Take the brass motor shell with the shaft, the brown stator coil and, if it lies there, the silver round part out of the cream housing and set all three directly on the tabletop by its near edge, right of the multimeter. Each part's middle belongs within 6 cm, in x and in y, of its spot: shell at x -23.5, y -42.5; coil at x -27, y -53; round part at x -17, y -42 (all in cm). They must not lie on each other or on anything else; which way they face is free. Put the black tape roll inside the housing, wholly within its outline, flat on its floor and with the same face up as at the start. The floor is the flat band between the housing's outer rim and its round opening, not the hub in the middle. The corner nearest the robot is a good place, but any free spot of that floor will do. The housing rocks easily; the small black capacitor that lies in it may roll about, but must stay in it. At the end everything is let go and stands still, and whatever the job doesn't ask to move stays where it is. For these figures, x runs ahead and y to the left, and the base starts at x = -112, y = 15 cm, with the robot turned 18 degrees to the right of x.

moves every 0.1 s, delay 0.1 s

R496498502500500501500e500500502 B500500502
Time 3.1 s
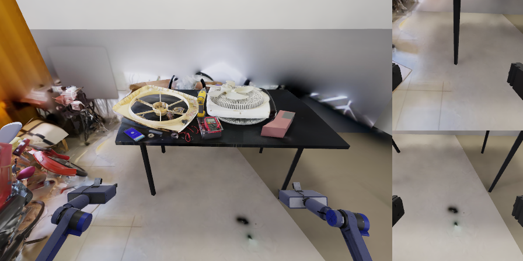C536 R609685385501560580600499500082e612654241 L397678388502556583600497499082e393653242 E500536

R484486509500499504500e501498512
R469477515499498509500e503496522
R455468518498497512500e505493531
R444460518496495513500e506490539
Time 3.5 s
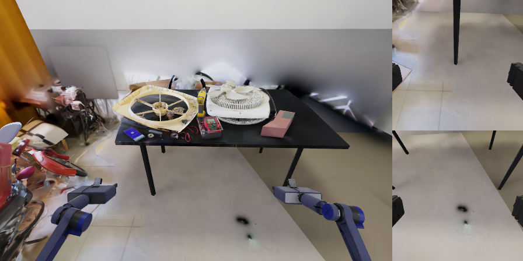C536 R600681388493563578600510501082e613652246 L397678388502556583600497499082e393653242 E500536

R437453515494494514500e508486546
R433448509492494514500e510481551
R434446501489494512500e510476554
R441447491487495509500e511471555
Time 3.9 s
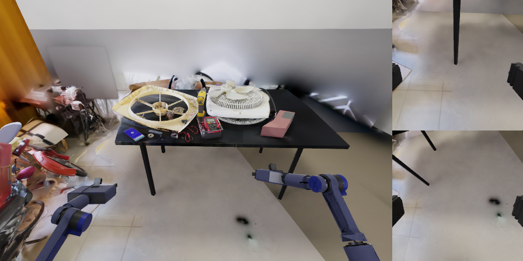C536 R572663391473569568595532505082e617646265 L397678388502556583600497499082e393653242 E500536

R450450482486496505500e513466553
R462452476486497501500e513460552
R476458470485499497500e514457549
R490462467485502493500e513453546
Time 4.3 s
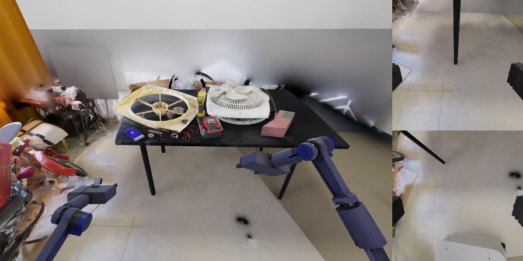C536 R553645381466581548592539499082e623631287 L397678388502556583600497499082e393653242 E500536

R504466467487505489500e513452541
R514468468489506487500e512451535
R522470471491508486500e511453529
R527472475493509485500e510457523
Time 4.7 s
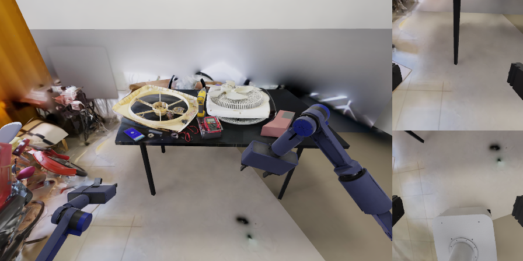C536 R556633366483594531596522484082e628612302 L397678388502556583600497499082e393653242 E500536

R528474480496509486500e509461518
R525478485498508489500e508469513
R519483489499506492500e506477508
R511488495500504495500e503486505
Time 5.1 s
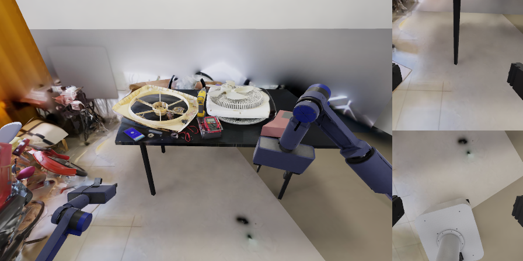C536 R567624357505597523595503470082e632598309 L397678388502556583600497499082e393653242 E500536

R503494499e500494503
R499496501
R499497501
R499497501
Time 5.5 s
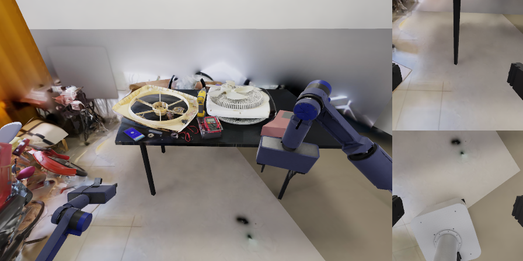C536 R569623356508597523595500468082e633595310 L397678388502556583600497499082e393653242 E500536

R499497501
R498496501
R499498501
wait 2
B504502501
B509504502
B514506503
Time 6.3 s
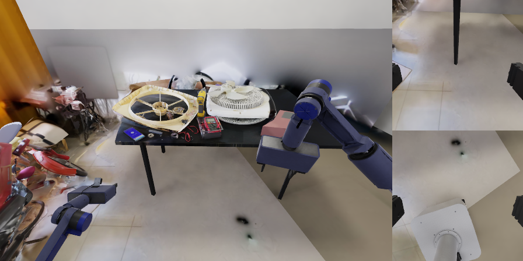C536 R569622356508597523595500468082e633595311 L397678388502556583600497499082e392653242 E500536

B517508503
B518508504
B517508504
B517508504
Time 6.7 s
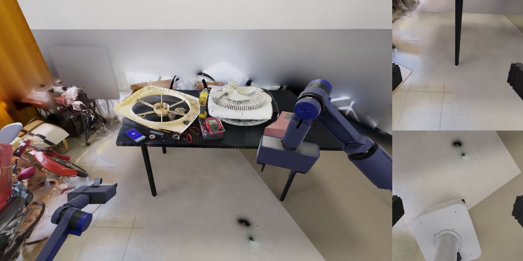C535 R566624360508597523595500469082e631596316 L394680390501556583600497501082e391655243 E500536

B517508504
B517508504
B518508504
B518508504
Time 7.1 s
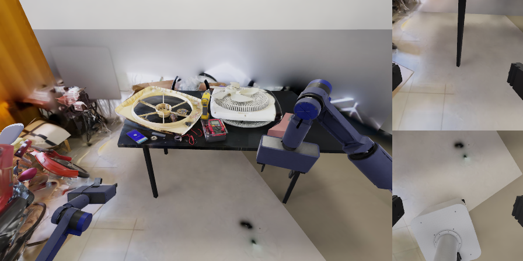C536 R568622359508597523595500468082e631594314 L395678390502556583600497500082e391653244 E500536

B518509504
B517509504
B517509504
B517508504
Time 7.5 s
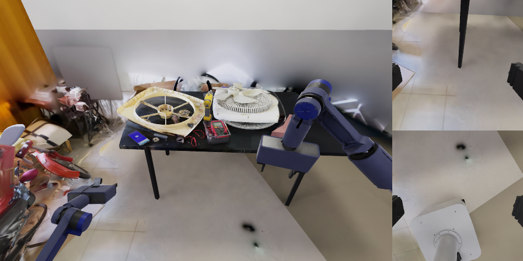C535 R570621359508597523595500468082e634594314 L398677390502556583600497500082e394652244 E500536

B517508504
B517508504
B518508504
B518508503
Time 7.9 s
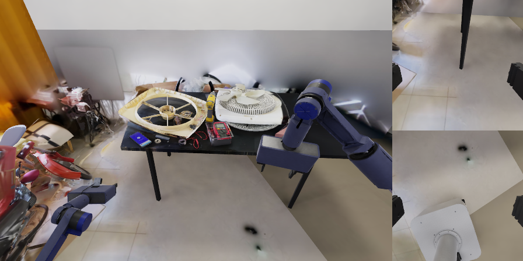C535 R566623358508597523595500468082e629596313 L393679390502556583600497500082e389654243 E500536

B518508503
B517508504
B517508504
B517508504
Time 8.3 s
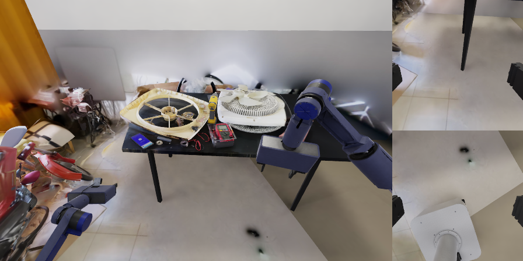C535 R566622359508597523595500468082e630594314 L394678392502556583600497499082e389653245 E500536

B517508504
B518508504
B518509504
B518509504
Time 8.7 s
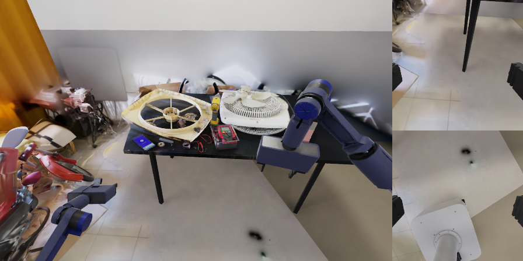C535 R571621356509597523594500467082e634593310 L399677391503556583600497498082e393652244 E500536

B518509504
B517508504
B517508504
B517508504
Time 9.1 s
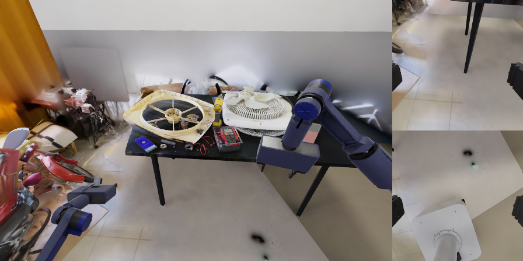C535 R566620361508597523595500468082e630593315 L394676393502556583600497499082e389651247 E500536

B517508504
B518508504
B518508504
B518508504
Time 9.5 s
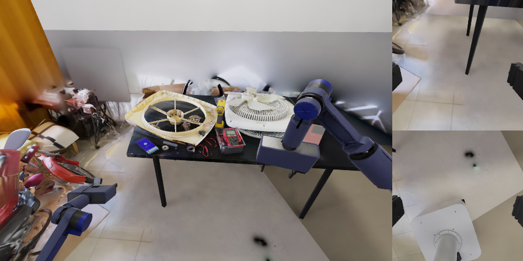C536 R566623358508597523594500467082e629595313 L394679391502556583600497499082e389654245 E500536

B517508504
B517508504
B517508504
B517508504
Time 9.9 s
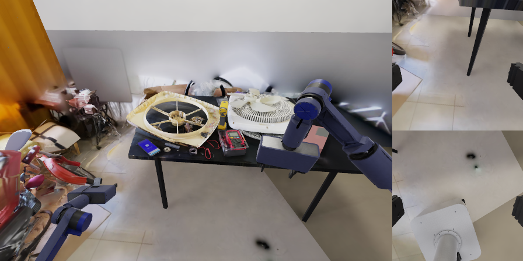C536 R569622360508597523595500468082e632595315 L396678392502556583600497500082e392653246 E500536

B518509504
B518509504
B518509504
B518508504
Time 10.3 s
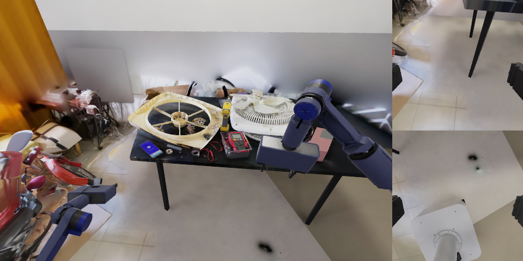C536 R568624357508597523595500468082e631597312 L395680388501556583600497500082e392655241 E500536

B517508504
B517508503
B517508503
B517508504
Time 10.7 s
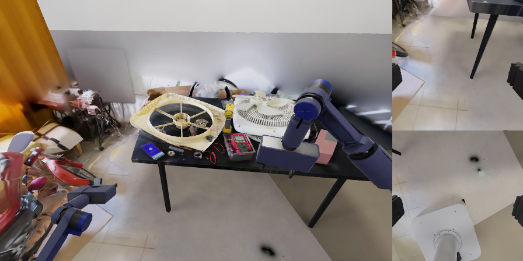C535 R564626356508597523595500468082e628598311 L392682387502556583600497500082e388657241 E500536

B518508504
B518508504
B518508504
B518508504
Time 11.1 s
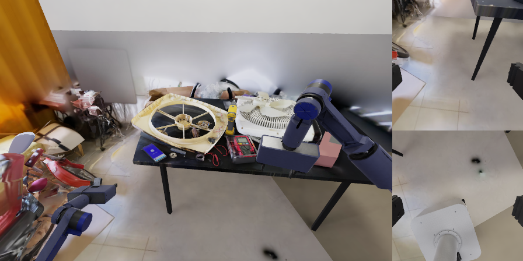C536 R571621359508597523595500468082e635594314 L399677391502556583600497500082e395652245 E500536

B517508504
B517508504
B517508504
B517508504
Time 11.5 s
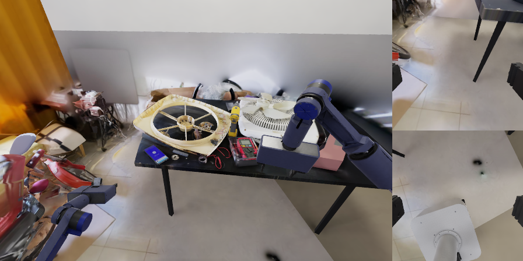C536 R569621361508597523595500468082e633594316 L396677392501556583600497500082e393652245 E500536

B518508504
B518508504
B518508504
B517509504
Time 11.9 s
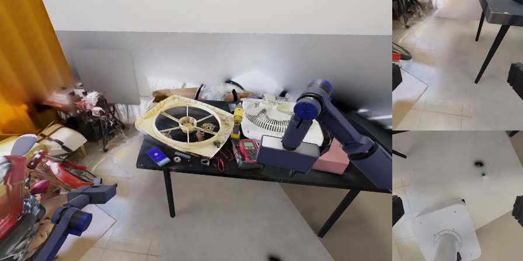C535 R566620360508597523595500469082e630593315 L394676391501556583600497500082e391651244 E500536

B517509504
B517509503
B518508504
B518508504
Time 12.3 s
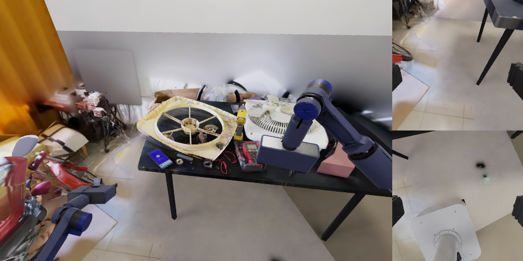C535 R568622359508597523595500468082e632594314 L396678391502556583600497500082e392653244 E500536

B518508504
B518508504
B517508504
B517508504
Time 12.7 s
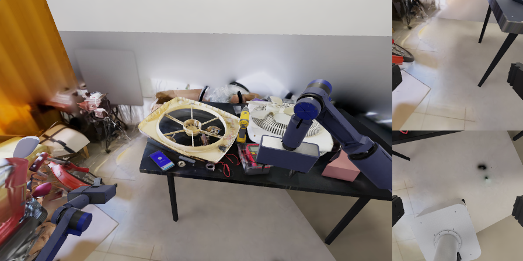C535 R566621356509597523594500467082e629594310 L394677390503556583600497499082e388652243 E500536

B517508504
B517508504
B518508504
B518508504
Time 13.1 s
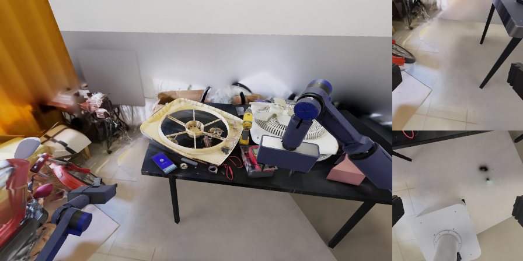C536 R571622359508597523595500468082e635595314 L399678391502556583600497499082e395653245 E500536

B518508504
B518508504
B517508504
B517508503
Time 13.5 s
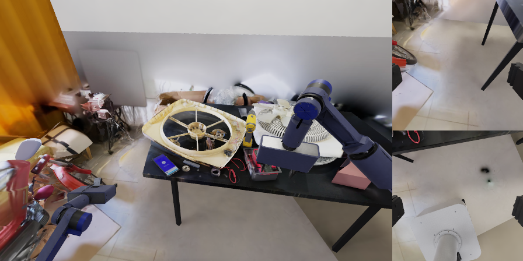C536 R565622357508597523595500468082e629594311 L392678388502556583600497500082e389653241 E500536

B517508503
B517508504
B518508504
B518508504
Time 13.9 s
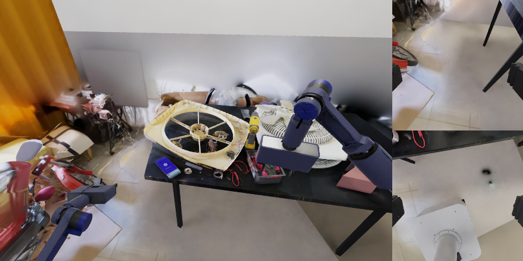C536 R567624363508597523595500468082e630596318 L394680395502556583600497499082e390655249 E500536

B518508504
B518508504
B517508504
B517508504
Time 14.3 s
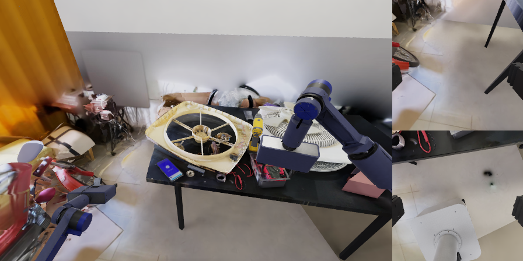C536 R570625355509597523594500466082e633597309 L398681390503556583600497498082e392656243 E500536

B517508504
B517508504
B518509504
B518509504
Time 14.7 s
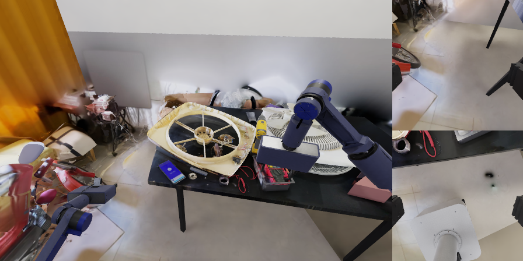C536 R567622358508597523594500467082e631594313 L395678391502556583600497499082e390653245 E500536

B518508504
B518508504
B518508504
B517508504
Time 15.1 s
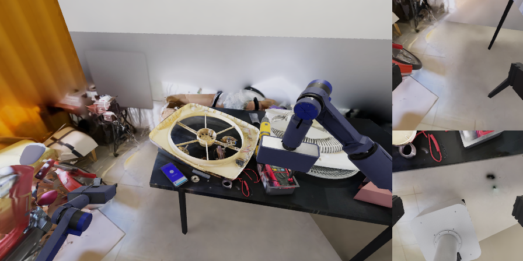C536 R568626357508597523595500467082e632599311 L396682390502556583600497499082e391657243 E500536

B517508503
B517508503
B517508504
B518508504
